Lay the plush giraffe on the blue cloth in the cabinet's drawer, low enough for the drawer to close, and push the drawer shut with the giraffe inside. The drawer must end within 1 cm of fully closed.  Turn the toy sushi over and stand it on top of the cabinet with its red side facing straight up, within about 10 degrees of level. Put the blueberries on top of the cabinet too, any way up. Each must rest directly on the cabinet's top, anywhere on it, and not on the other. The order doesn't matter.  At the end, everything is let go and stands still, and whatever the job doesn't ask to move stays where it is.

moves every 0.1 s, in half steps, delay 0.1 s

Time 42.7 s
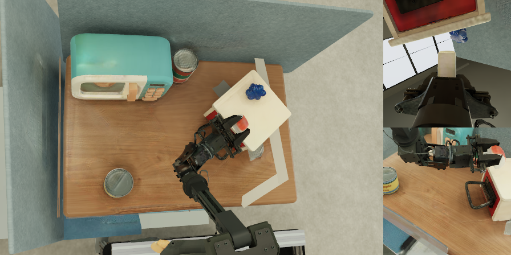C569 R591691297578488561562521425027

R550522499493498472500
R546520499495500476500
R532516494496502485500
R525512493498502489500
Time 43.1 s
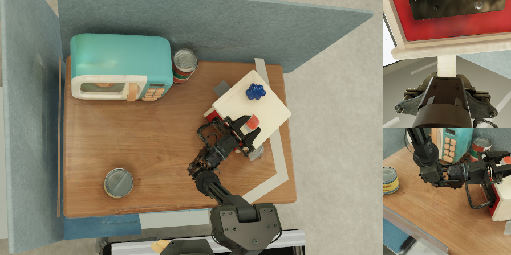C569 R598695299574479564567509426027

R520508500499500487500
R520512500498502489500
R518510499500502490500
R518508499500500490500
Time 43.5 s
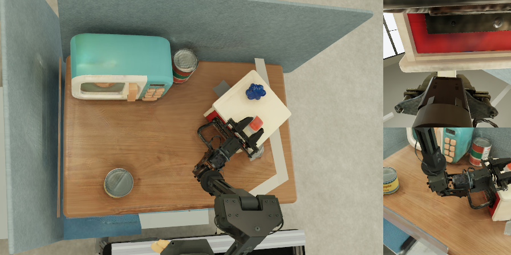C569 R600696299571475566569504428027

R520512497497502490500
R520510497499504492500
R515508496499504494514
R511508495497504498514
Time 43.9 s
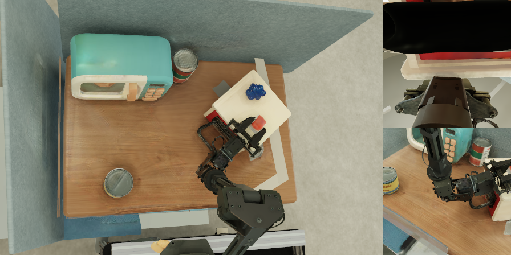C569 R602697299568469566570502429029

R508506496497502498509
R505500496
R505500496
R506500495
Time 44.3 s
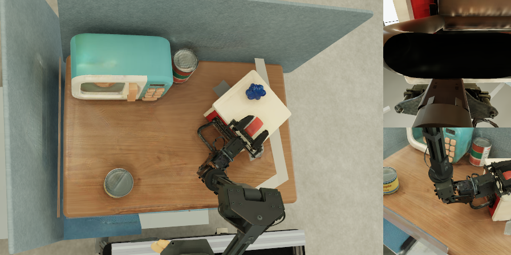C569 R603698299568470567570501429039

R506500495
R505500496
R505500496
R505500496
R506500495
R505500496
R505502496
R504500495
R504500495
R505502496
R505500496
R483482480
R461466462
R454456461
R459452468498498499500
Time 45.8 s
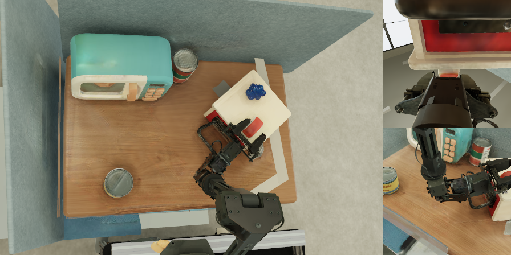C569 R599695296568470567570501429039

R479470477
R495486489
R503496492
R503498492
